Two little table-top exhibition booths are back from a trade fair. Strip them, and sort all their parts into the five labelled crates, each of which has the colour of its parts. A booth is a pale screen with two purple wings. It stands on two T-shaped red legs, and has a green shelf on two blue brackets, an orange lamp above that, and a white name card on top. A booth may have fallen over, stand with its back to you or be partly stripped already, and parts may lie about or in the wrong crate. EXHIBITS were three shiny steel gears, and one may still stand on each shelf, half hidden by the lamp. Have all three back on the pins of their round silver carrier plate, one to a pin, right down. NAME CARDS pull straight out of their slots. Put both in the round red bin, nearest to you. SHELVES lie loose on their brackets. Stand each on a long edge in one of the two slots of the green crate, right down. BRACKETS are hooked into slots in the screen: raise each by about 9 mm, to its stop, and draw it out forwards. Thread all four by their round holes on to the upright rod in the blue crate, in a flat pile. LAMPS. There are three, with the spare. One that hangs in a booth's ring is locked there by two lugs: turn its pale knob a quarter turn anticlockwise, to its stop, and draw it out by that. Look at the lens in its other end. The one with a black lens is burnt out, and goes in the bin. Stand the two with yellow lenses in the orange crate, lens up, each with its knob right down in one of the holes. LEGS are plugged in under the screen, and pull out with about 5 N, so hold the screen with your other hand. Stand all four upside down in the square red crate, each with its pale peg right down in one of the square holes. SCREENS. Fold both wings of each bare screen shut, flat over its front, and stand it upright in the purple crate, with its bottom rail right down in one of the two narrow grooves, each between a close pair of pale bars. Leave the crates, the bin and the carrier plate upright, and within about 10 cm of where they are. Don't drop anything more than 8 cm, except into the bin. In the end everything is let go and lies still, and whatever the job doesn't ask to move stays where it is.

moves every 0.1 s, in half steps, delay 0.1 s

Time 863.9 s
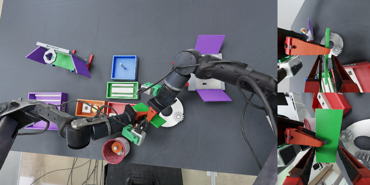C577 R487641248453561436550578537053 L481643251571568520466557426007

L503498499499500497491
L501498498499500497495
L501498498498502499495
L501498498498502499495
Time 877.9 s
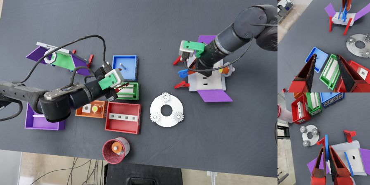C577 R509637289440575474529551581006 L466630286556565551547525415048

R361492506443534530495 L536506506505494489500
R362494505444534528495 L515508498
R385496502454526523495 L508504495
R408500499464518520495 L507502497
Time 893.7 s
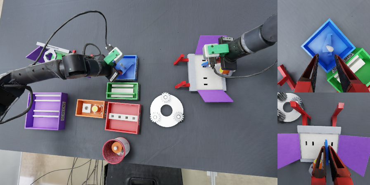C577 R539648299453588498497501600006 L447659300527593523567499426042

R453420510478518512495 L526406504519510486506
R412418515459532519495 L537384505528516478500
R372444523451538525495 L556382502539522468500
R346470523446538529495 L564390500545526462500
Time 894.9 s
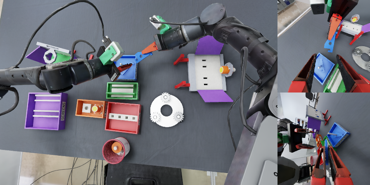C577 R477633306410540486533587535006 L465630301558569543552510415048

R492508497 L506502499
R497504498 L504502498
R496504500
R497504501
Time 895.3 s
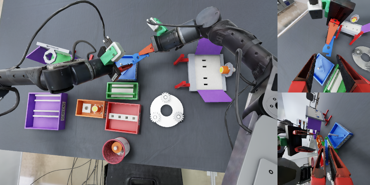C577 R476634305409540486533588535006 L465630301559569543551510415048

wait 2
L515520507
L527540513502502501500
L533546512
L531538510
L519518507
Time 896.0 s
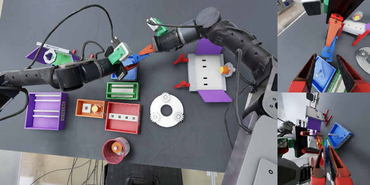C577 R476634305409540486533588535006 L470637304559568543551511414048

L508504503
L502500501498500499460
L499500502500500500460
L499498502500500500466
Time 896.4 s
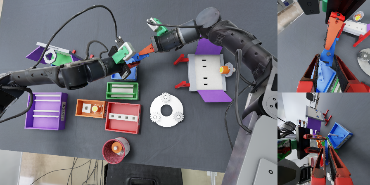C577 R476634305409540486533588535006 L472638304559568543550510414032

L497500501500500500468
L497500501500500500468
L499500502500500500468
L500498500
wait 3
R500500500500500500516
R500500500500500500516
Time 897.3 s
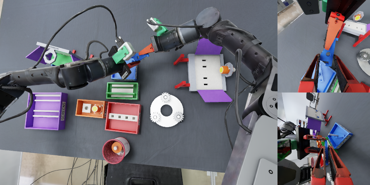C577 R476634305409540486533588535008 L472638304559568543550511414032

R500500500500500500512
hold
hold
hold
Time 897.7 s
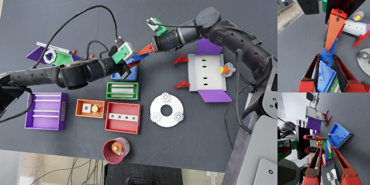C577 R477634305409540485533588535020 L472638304559568543550511414032

hold
R523488505
R546478510
R559472516 L471504501488498511490
R562470518 L442508501476494523490
R544480514 L417502507467492533490
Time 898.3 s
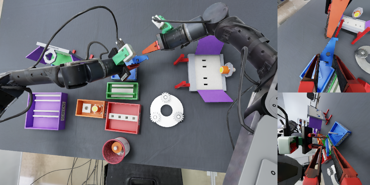C577 R483631306409539484532588535020 L468641302554576536550506414032

R521490508 L405502508461494542490
R508496503 L419504508467494536490
R506496502 L439506506474494526490
R506496502 L474518500484498514490
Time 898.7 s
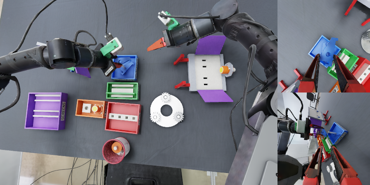C577 R486630307409540485533588535020 L449644303530594516553498415032

R504496500 L493524503494500506490
R504498500 L503524499
R503498502 L505524496
R502498501 L507518497
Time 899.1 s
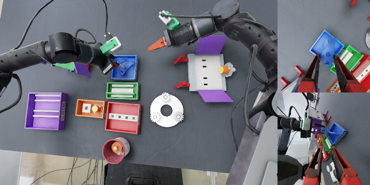C577 R486629307409540485533588535020 L449647304528595514553497416032

L506514499
L504508500
L503504499
L504502498
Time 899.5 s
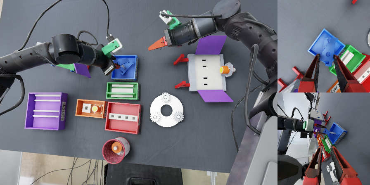C577 R487629307409540486533588535020 L449648304527595514554497416032

L504500498
L503502499
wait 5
L503502499
L504504500
L504506500
L503506502
L502506501
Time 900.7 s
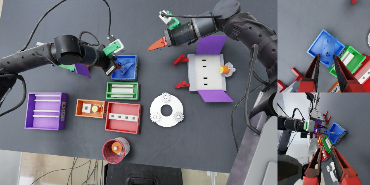C577 R486629307409540485533588535020 L450649303528595514553497415032

L500504500
L500508500
L499510502
L499508502
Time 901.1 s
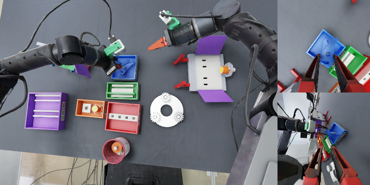C577 R486629307409540485533588535020 L450651303528595514553497415032

L500508500
L500510500
L500508500
L500510500
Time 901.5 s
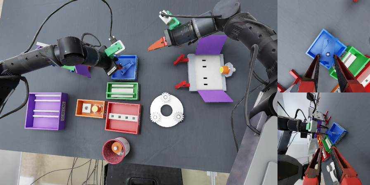C577 R486629307409540485533588535020 L450652304528595514553497415032

L500510500
L500508500
L500504500
hold
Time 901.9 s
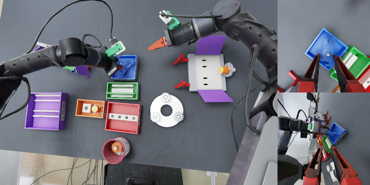C577 R486629307409540485533588535020 L450653304528595514553497415032

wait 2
L500528500
L500554500
L501570498
L499568497
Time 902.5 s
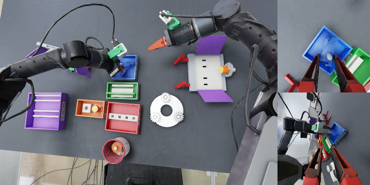C577 R486629307409540485533588535020 L450662304528595514553497415032

L499540497
L499514497
hold
hold
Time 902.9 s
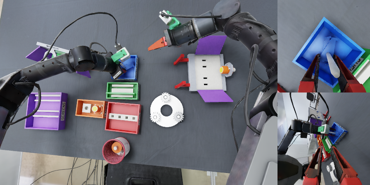C577 R486629307409540485533588535020 L450667304528595514553497415032

hold
R525508494487512494510 L500498500500498500514
R548516488474524488509 L500500500501498498507
R592522483460538484505 L492482497
R620524479451548481500 L481462497
R634526479449552479500 L478452498
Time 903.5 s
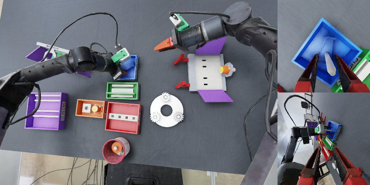C577 R498631305411546495546589500029 L450665302529595514553497415039

R635524477447552478500 L476448501
R633522478447552478500 L482468503
R629518480450552478500 L488488504
R628520482450552478500 L492498502
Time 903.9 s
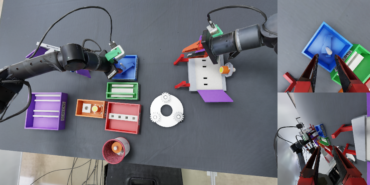C577 R525637301421561506547567443029 L448658303529595515553497415039

R628522482447552478500 L494500498
R624524480446552480500 L493500500
R623526481447552478500 L494500501
R619534481447550478500
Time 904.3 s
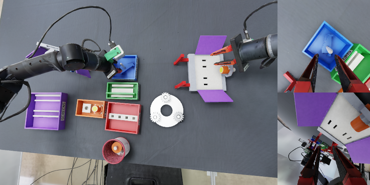C577 R545641297432573507529535411029 L447658303529595515553497415039

R614540480447548478500
R585542485458538485500
R555542492469528490500
R515530498482512495500
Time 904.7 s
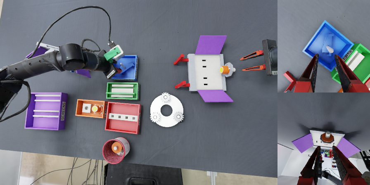C577 R567648294443582502503505400029 L447658303528595515554497416039

R496516500494502498500
R489508502
R496506500
R497506498
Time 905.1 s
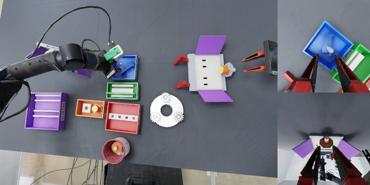C577 R567649294443582501501502400029 L447658303528595515554497416039

R497504498
R498504499
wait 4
R493518500
R485534498503500499500
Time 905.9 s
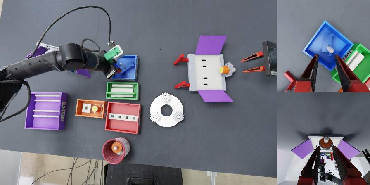C577 R566650294443582501501502400029 L447658303528595515554497416039

R473548497
R468550494
R473540494
R473530497
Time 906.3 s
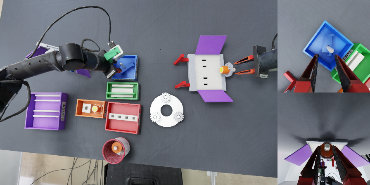C577 R562659294444583502501503400029 L447658303528595515554497416039

R487516499
R496506500
R500500500502500501471
R499498502502500501471
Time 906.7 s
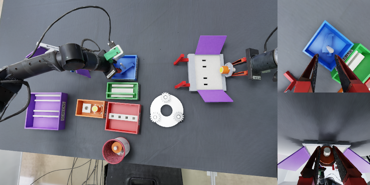C577 R560661293444583502502503400015 L447658303528595515554497416039

R502498501500500500485
R503498499500502500486
R500498500502500501486
R500500500500500500486
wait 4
R503498499513504501490
R504498500526506500490
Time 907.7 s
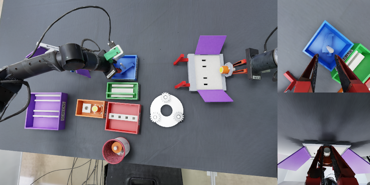C577 R558661295443582508501511401015 L447658303528595515554497416039

R510500492539510499490
R520500487548514500490
R522500481552516500490
R523502479550516499490
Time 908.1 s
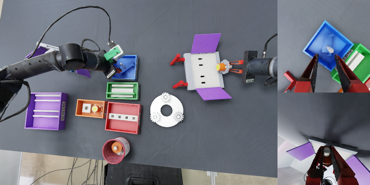C577 R557661297444574537494542409015 L447658303528595515554497416039

R521504478539514499490
R520508480529514499490
R516508486523510501490
R512508489518508502490
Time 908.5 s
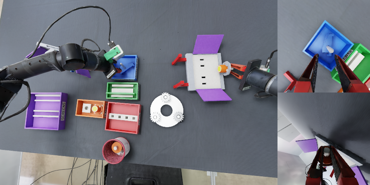C577 R558661296447561560488564424015 L447658303528595515554497416039

R508506491514506500490
R507504493510506499490
R507504493507504500490
R506504494507504500490
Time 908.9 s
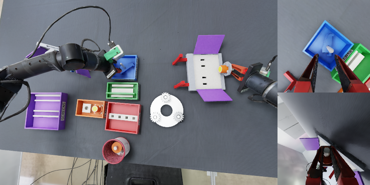C577 R559661296449554567486572432015 L447658303528595515554497416039

R506504494
R506504494
R506502494
R506502494
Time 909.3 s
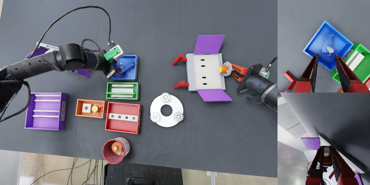C577 R559661296449552569485573433015 L447658303528595515554497416039

R505502496
R504502498
R504502498
R503502499
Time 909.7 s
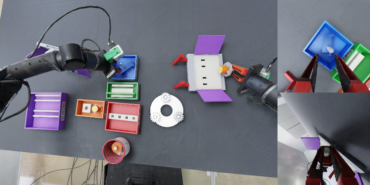C577 R559661295450553569485573433015 L447658303528595515554497416039

hold
hold
R501502498500500500514
R501502498500500500511
R499498502497498501508
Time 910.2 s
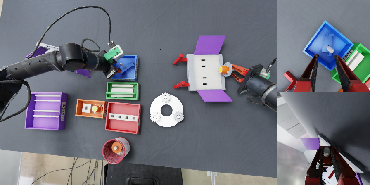C577 R560662294450554568485572432024 L447658303528595515554497416039

R494492510494496501500
R492490512490494501500
R494490510486494500500
R495492508481492500500
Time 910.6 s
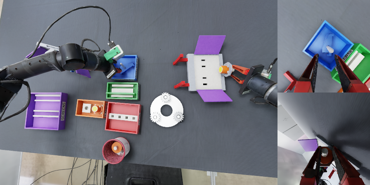C577 R561662294449560562485565425024 L447658303528595515554497416039

R494490510477490499500
R491492511463486498500
R488492511451482499500
R486490515445480501500
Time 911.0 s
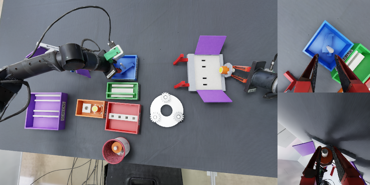C577 R563662291446577534492535407025 L447658303528595515554497416039

R480490520442480501500
R471488527454484502500
R464486534467486503500
R466490523483490504500
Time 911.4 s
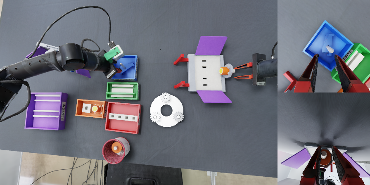C577 R564662291445583504499505400025 L447658303528595515554497416039

R472494522
R478494512501496503475
R488492507502498501475
R494492506502498501486
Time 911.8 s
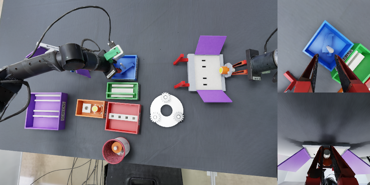C577 R560662293444583502501503400015 L447658303528595515554497416039

R494492506502498501486
R494494506500500500486
R496496502512502500490
R498500499523504501490
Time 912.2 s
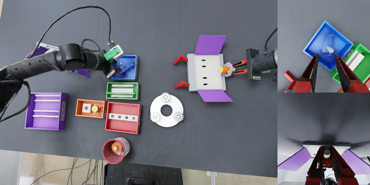C577 R559662295445583505502507400015 L447658303528595515554497416039

R505500489537510502490
R515504484547514501490
R521502478549516501490
R524506477549518501490
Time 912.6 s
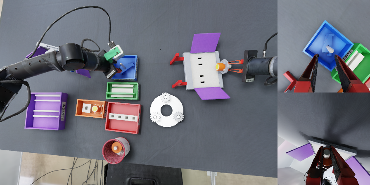C577 R557661297444575536495541409015 L447658303528595515554497416039

R522508476539516501490
R521512475528514501490
R514510483522510500490
R507510485516508501490
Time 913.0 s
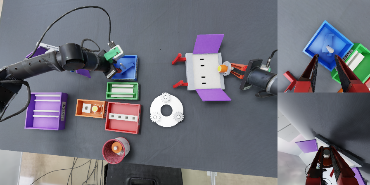C577 R559661296448561559489564424015 L447658303528595515554497416039

R506508487513506501490
R503508488511506502490
R504508490511506502490
R504506490509506501490
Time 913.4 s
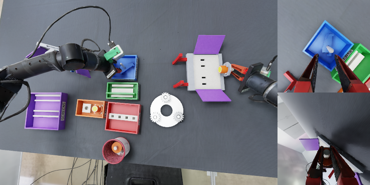C577 R559661296449553568487573433015 L447658303528595515554497416039

R499506490506504502490
R495506492505502503490
R500502496
R507498497
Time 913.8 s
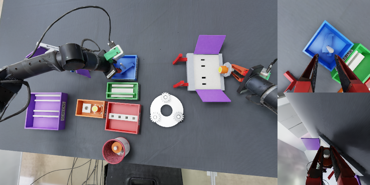C577 R560661295450550571484575436015 L447658303528595515554497416039

R506498499497500501490
R503500499496498500490
R506500502493498500490
R509500501493498500490
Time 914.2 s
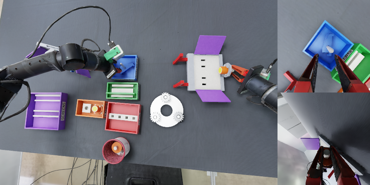C577 R560661295450553569484573433015 L447658303528595515554497416039

R511500502
R511500502498498499490
R515502502
R516502501498500499490
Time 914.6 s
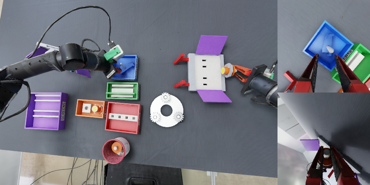C577 R564662295450555567486571431015 L447658303528595515554497416039

R511502502
hold
hold
hold
